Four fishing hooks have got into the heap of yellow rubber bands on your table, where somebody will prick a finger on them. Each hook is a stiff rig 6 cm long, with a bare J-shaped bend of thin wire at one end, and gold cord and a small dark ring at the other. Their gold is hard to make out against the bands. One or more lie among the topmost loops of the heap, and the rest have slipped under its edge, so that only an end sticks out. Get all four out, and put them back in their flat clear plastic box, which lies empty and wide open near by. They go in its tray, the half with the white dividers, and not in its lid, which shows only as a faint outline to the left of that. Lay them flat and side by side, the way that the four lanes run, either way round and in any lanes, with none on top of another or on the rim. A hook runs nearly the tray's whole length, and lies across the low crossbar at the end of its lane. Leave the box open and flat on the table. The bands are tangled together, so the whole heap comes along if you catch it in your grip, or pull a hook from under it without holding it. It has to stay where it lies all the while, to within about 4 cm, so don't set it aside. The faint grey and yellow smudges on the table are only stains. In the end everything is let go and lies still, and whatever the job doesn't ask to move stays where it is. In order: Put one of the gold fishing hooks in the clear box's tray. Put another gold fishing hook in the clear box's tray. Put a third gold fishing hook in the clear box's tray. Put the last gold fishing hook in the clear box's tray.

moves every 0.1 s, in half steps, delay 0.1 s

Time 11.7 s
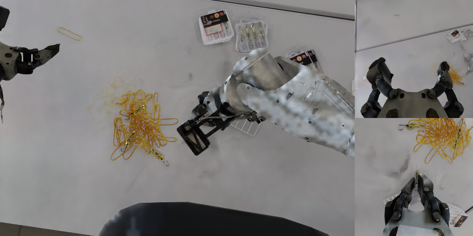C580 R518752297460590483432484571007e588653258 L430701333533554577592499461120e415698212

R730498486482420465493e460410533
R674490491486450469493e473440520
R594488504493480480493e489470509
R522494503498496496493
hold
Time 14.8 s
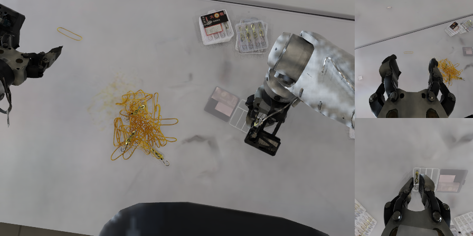C580 R547755295483593466410500544013e582643263 L438709328537565567588499452063e413697214

L593588444467532520460
L597590442467534524475e468486532
L595590442468534526489e465482546
L590592440470536530500
L595592442472536532500
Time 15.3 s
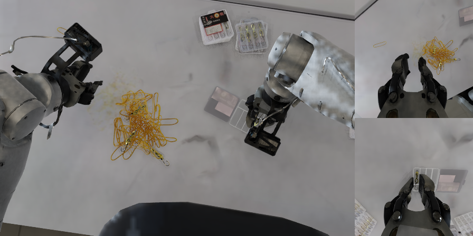C580 R547755295483593466410500544013e582643263 L460732313534588534571500430023e410695221

L589582448476532528500e516494565
L583574453480528525500e516490567
L548554469487520521500
L535534480493514512500
L516516493496506506500e499492524
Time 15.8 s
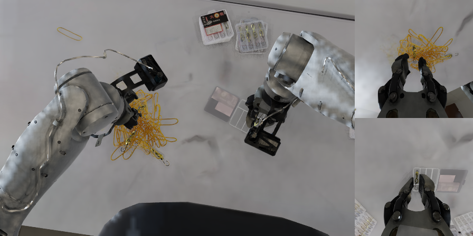C580 R547755295483593466410500544013e582643263 L476748303521597514555500417023e414694232

L508506498e491492517
L496500504
hold
hold
L498504506500496500500
L497510508500490500500
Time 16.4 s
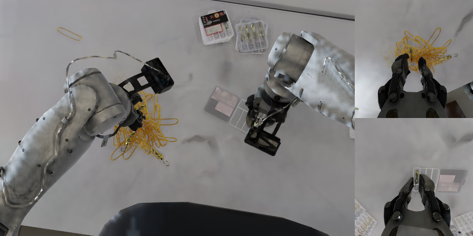C580 R547755295483593466410500544013e582643263 L477749302520597513555500416023e413693235

L499510508500490500500e485490513
L500512506500492500500e479486517
L495514508502494502500
L498512504
L500508500
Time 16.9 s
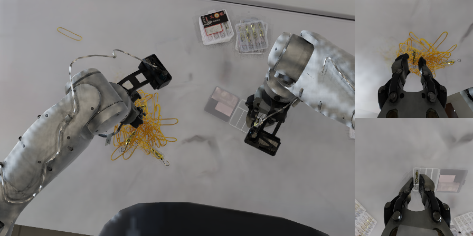C580 R547755295483593466410500544013e582643263 L477751305519597515561501421023e411692237

L500508498e481486517
L500508498e477482521
L494506502
L500506500
L500506500
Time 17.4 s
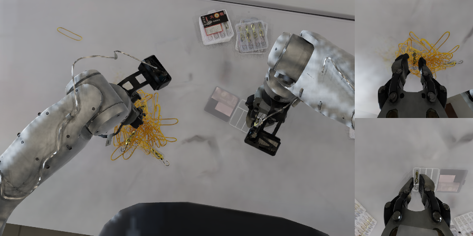C580 R547755295483593466410500544013e582643263 L477753304519597515561501421023e408689240

L500506500e487486515
L500506500e483482519
L500500500500500500500
hold
hold
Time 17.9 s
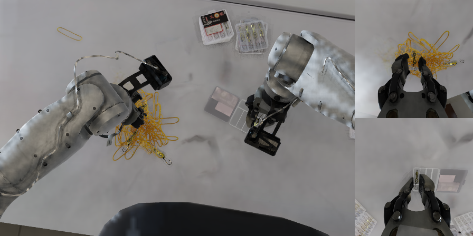C580 R547755295483593466410500544013e582643263 L477753304520597515561500421023e407688242

hold
L500500500500500500477
L500500500500500500477
L498500500500500500488
L500500500500500500493
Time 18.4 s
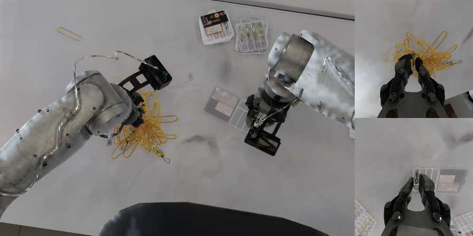C580 R547755295483593466410500544013e582643263 L477753304520597515561500421007e407688242

L500500500500500500493
L502500500500500500493
hold
L502492500
L502486500
L502478500
L500474502e483480519
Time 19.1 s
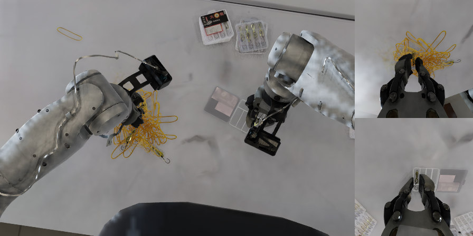C580 R547755295483593466410500544013e582643263 L477752304520597515561500421007e406687242

L498484504e483482519
L496492506
hold
hold
R500478500 L516494499
R500456500 L532490500500496500493
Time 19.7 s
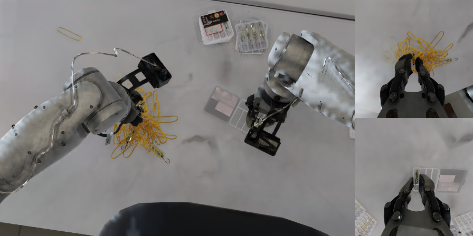C580 R547754294483592466410500544013e584641262 L477749304519597515561500421007e407686245

R518428501 L574488499502488498493
R536412498 L602492498502484498493e568510536
R572428496 L628494492500484496493e589508543
R596452492 L632496500502482500493
R607480485 L638498497502480500493
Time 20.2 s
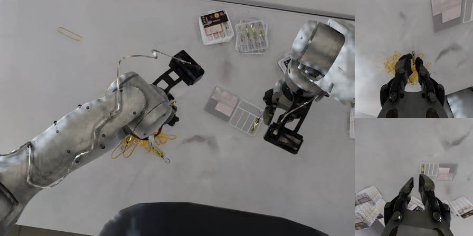C580 R559738293483592466410500544013e593630258 L502748304517596520573501432007e424687251

R605494485 L640500493502480498493
R583500487 L632502494500480498493
R562500492 L628504494500480498493e619476517
R530500498 L598512498502486500493e593474512
R514500501 L570520500502492502493
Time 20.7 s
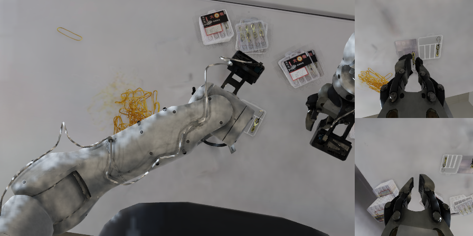C580 R576737290483592466410500545013e600627253 L534748303516596524584500445007e450687255

R504500502 L532522500
R504500502 L512518497
R504500502 L500510500
R504500502 L504504498
L504502496
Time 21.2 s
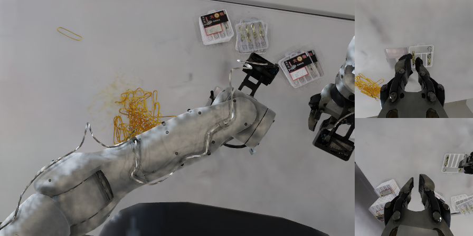C580 R576737291483592466410500544013e601627253 L538752303514596524585501447007e458685254

hold
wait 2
L500506500500498498493
L500512502
L498512500
L498512500498498500493
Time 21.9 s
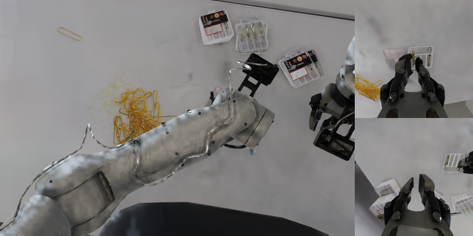C580 R577737291483593466410500544013e601627253 L538753304515596525585500448007e458685254

L498512500
L498512500e497494510
L500510498e497492512
L495504508502498502514
L492502506502498502506
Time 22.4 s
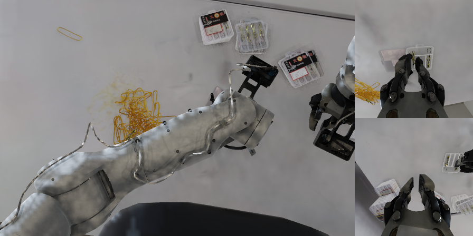C580 R577737291483593466410500544013e601627253 L538755303515596524586499448008e458684255

L494502504
L496500502
L496500502
L496500502
hold
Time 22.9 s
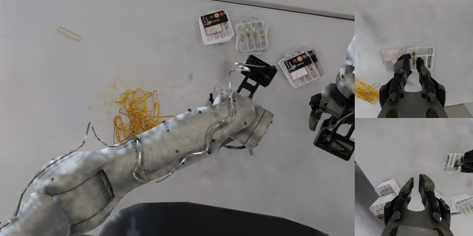C580 R577737291483593466410500544013e601627253 L538756303515596524586500449013e458684255

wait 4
L502500500
L504500498
L504502498
L502502498
L502504500
L502504500
L502504498e499494508
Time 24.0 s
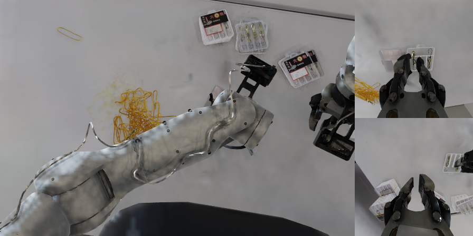C580 R577737291483593466410500544013e601627253 L538756304515596525586500449013e458684255

L500500500
L500500500
hold
L504500498
L504500498498500498487
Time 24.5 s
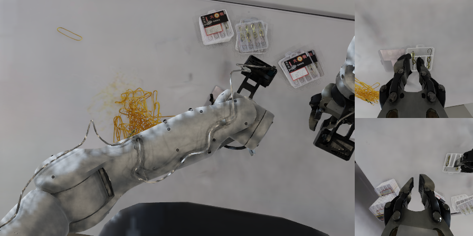C580 R577737291483593466410500544013e601627253 L538756303515596525586500449013e458683256

L502500498500500498487
L502500498500500498493
L502502498500500500493
L502500498500500500493
hold
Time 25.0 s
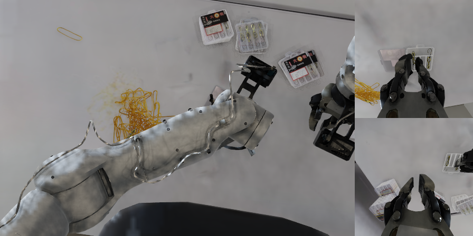C580 R577737291483593466410500544013e601627253 L538756303515596525586500449007e457684256

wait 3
L500498500
L498494502
L494494504
L493494508
L493496510
L495496508
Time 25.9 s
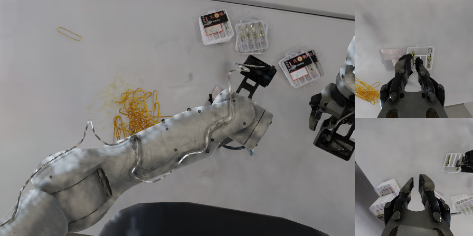C580 R577737291483593466410500544013e601627253 L537755304515596524586500449007e457684256

L496498506500500500514
L498498504500500500506
L500498504
L500498504
L500498504
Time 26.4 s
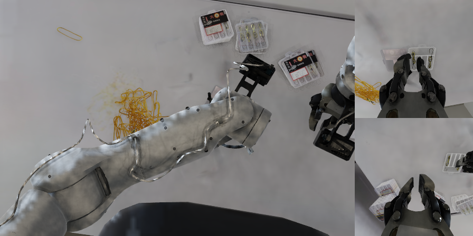C580 R577737291483593466410500544013e601627253 L537755304515596525586500449013e456683256

hold
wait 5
L500488500
L500478500
L486466499502500498510
L472462498502500500510
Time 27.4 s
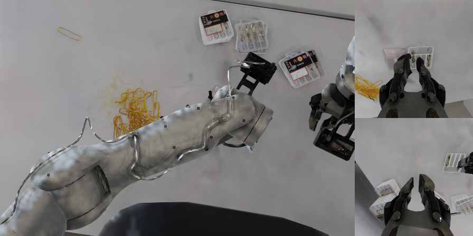C580 R577737291483593466410500544013e601627253 L537751304515596524586499449016e452684257

L439474488504500498507
L419486479506500498500
L388502467506500498500
L381502461508502496500
L371504460508502496500
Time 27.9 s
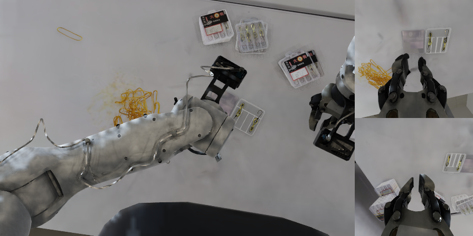C580 R577737291483593466410500544013e601627253 L515747299518594529586500449022e430686254

L373502460506500496500
L373502460506500498500
L373502460506500498500
L385502463506500496500
L396504466
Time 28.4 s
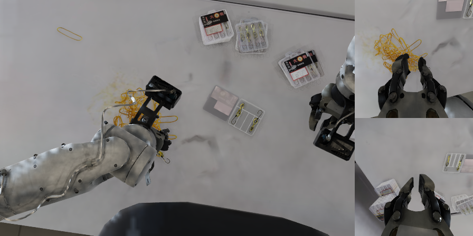C580 R577737291483593466410500544013e601627253 L484747291521591535586500449022e400683242

L426506475502500500500
L451504483e463484458
L479502489e484496473
L492502493
L500500496
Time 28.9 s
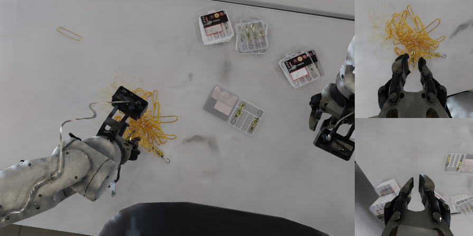C580 R577737291483593466410500544013e601627253 L474748288521591536586500449022e389679233

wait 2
L498506498502500500500
L496512498
L496514496
L496516498
L498516498
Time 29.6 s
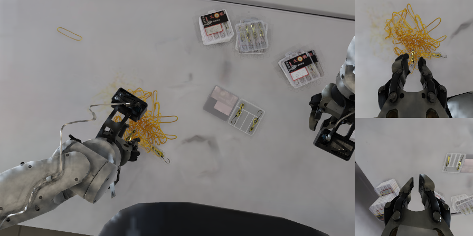C580 R577737291483593466410500544013e601627253 L473750288521591537586500449022e389679232

L500514498
L500512498
L500510498
L500510496
L502508496
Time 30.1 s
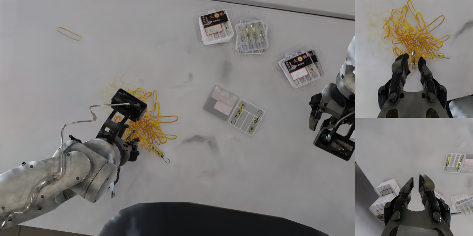C580 R577737291483593466410500544013e601627253 L473752288521591537586501449022e389679232

L502508498
L502508498
L502508498
L502508498
L500508498
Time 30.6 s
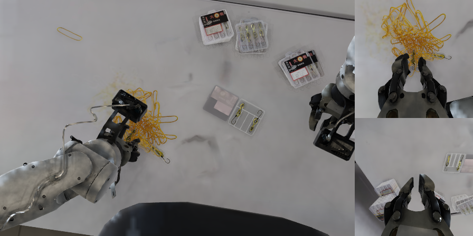C580 R577737291483593466410500544013e601627253 L473753288521591537586500449022e390680231

L500508498
L500508498
L500500500
L500500500
hold
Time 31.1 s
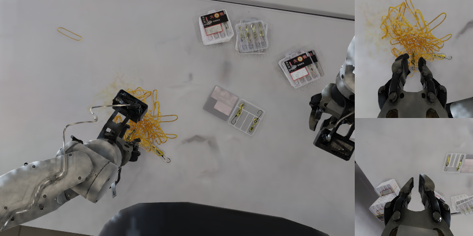C580 R577737291483593466410500544013e601627253 L473754288521591537586500449022e390680231

hold
L500500500500500500477
L500500500500500500477
L500500500500500500488
L500500500500500500493
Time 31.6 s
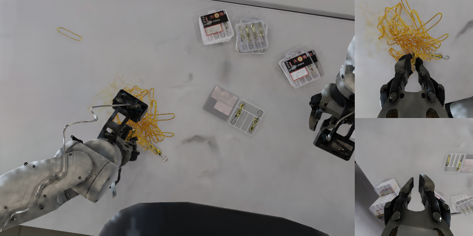C580 R577737291483593466410500544013e601627253 L473754288521591536586500449007e390680231

L500500500500500500493
L500500500500500500493
L500492500
L500486500
L500478502
L500476502
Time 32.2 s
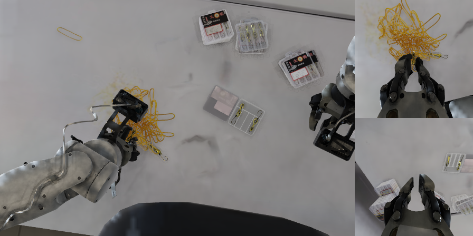C580 R577737291483593466410500544013e601627253 L473752287521591536586500448007e390680232

L500482504
L500492504
L498496502
hold
hold
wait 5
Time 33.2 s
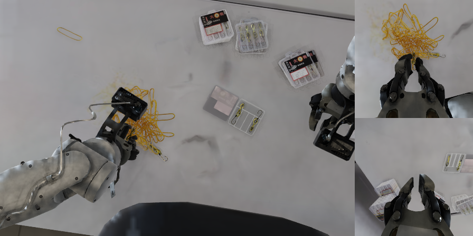C580 R577737291483593466410500544013e601627253 L473749288521591537586500449007e391680233

L512496503
L526492506
L561490514496500502493
L585492521492500504493
L616492531490500505493
L626496534490500505493
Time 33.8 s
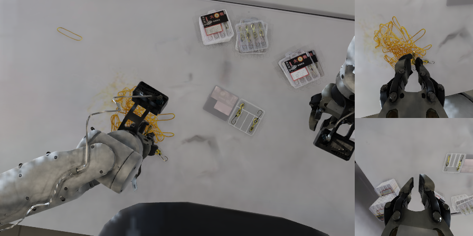C580 R577737291483593466410500544013e601627253 L488748291518593531586500449007e405685242

L634496536490502505493
L630498534490500507493
L630498536491500509493
L630498534489500509493
L622498530490500507493
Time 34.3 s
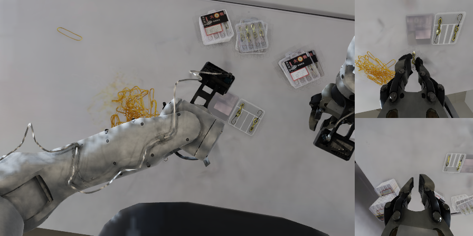C580 R577737291483593466410500544013e601627253 L521748298512597521586500449007e438686256

L614502529490500507493
L584510523492500504493
L559514518
L525520510
L510516503498500502493e519480509
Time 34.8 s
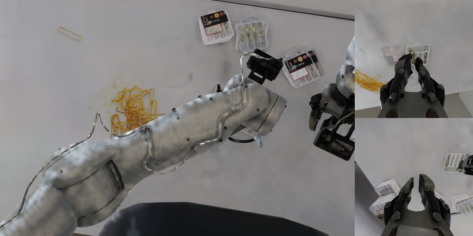C580 R577737291483593466410500544013e601627253 L540751303510598516586500449007e463679259

L502508502e505486512
L499500508
hold
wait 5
L498506500
L498510498
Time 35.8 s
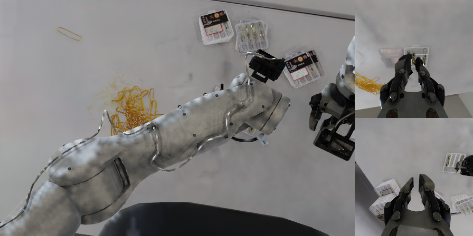C580 R577737291483593466410500544013e601627253 L540752303509598516586500450007e465677259

L498510496
L498512494
L500514494
L500514494e500492508
L500510494e499490510
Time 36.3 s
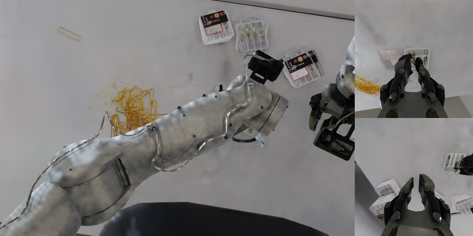C580 R577737291483593466410500544013e601627253 L541755302510598514586499450007e465677259

L492502506502502504514
L494502504500500502506
hold
hold
hold
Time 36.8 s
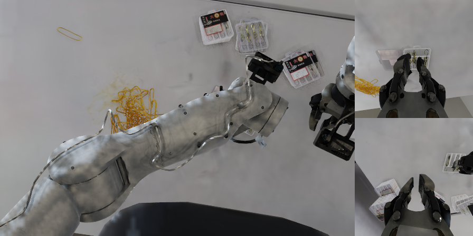C580 R577737291483593466410500544013e601626253 L540755303508598515586501449013e464676261

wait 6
R490502493504494498509 L500490500
R477504483506490498509 L500478500
R450506463512476495507 L484466503502500496487
R429508450518464493500 L468460506504500494487
R394508434524450497500 L430474504507500488495
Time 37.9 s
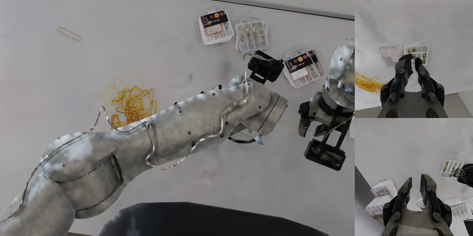C580 R568739285492596473405501530022e600624253 L537749303511598515586499449000e455678261

R377512427528442496500 L406488500509502479500
R364514432530438500500 L378500498508502475500
R358514443530436502500 L373500494508504473500e325526455
R357516459530436506500 L369500492508504473500e332512438
R352518471531436510500 L365500494508504475500
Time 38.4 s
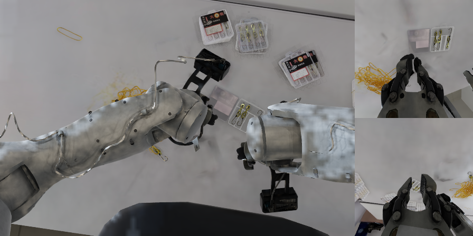C580 R536742273500600500403500478022e590624258 L510747303532592523583484446000e420683255

R351518489529438512500e391512547 L369502494509504477500
R348518501527438514500e378506540 L373506494509504477500
R367518518525444514500 L399516494507502484500
R383520521521450515500 L422524495503500490500
R415524519515464511500 L464520494
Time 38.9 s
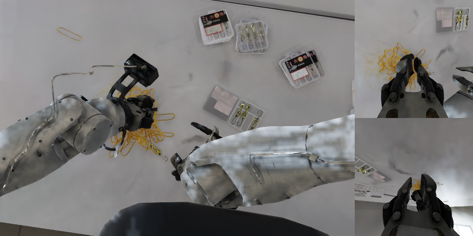C580 R501747275481596520426500432022e568628266 L485749303550582527576473441000e393679240

R441528516510476507500 L480520499e497506482
R472526508504490504500 L496510498e503508490
R490520503 L498504496
R500512500
R500504500
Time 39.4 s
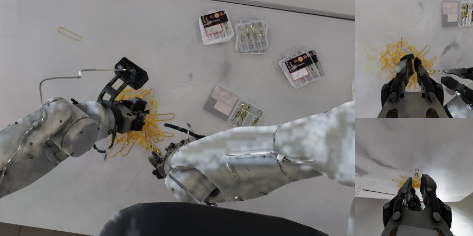C580 R493751277476595521433500426022e561632267 L482751303550582527577473442000e391679237

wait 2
L500504500
L500510500
L500514500
L500514498
L498512496
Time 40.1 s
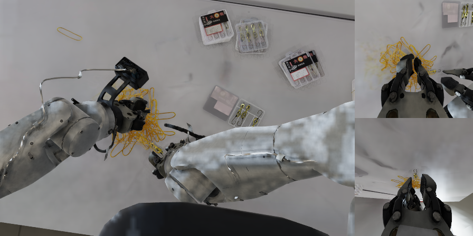C580 R493752277476595522433500425022e561632267 L483752303550582528577473442000e391679237

L496510496
L496508494
L496506494
L496506494
L496504494
L496504494
L496506496
L496506496
L496506496
L496504496
L496504496
L498504498
L498502498
hold
R502506500 L498500498
R504510498
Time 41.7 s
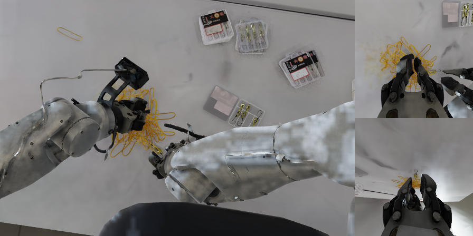C580 R493752277476595521434500425022e561632267 L482752303550582528577473442000e391679237

R504508500
R502508502502502500500 L500498498
R502510502
R504514500
R502514502
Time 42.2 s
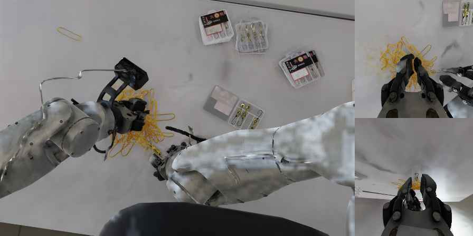C580 R494754276476594522433500426022e560634268 L482752302549583527577473442000e391679237

R500512504
R500508504
R500504502
R500504502
L500500500
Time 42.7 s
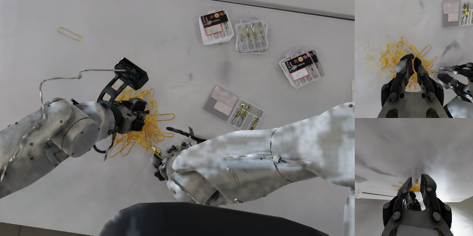C580 R494756276476594522433500426022e560636268 L482752302549583527577473442000e391679237

R500502502
R500502502
R500504502
R500504502
R500500500
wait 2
L500502502
R500500500500500500477
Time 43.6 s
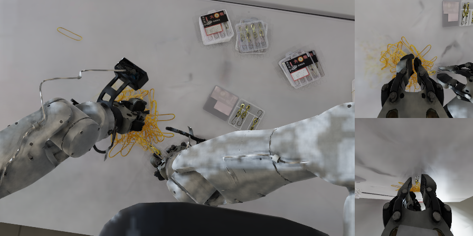C580 R493757277476594523433500426022e560636268 L482752302550582527577473442000e391679237

R500500500500500500477
R500500500500500500488
R500500500500500500493
R500500500500500500493
R500500500500500500493 L500500500
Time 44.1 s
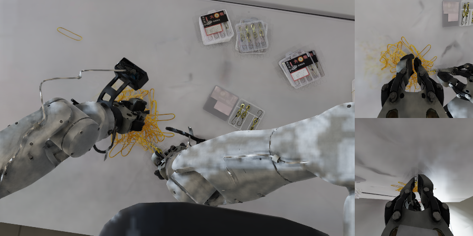C580 R493757276476594523433501426007e560636267 L482752302550582527577473442000e391679237

R504500498 L500498500
R508498494
R515498485
R523500481
R527500478 L500498500
R529500478 L500496500
R529494478
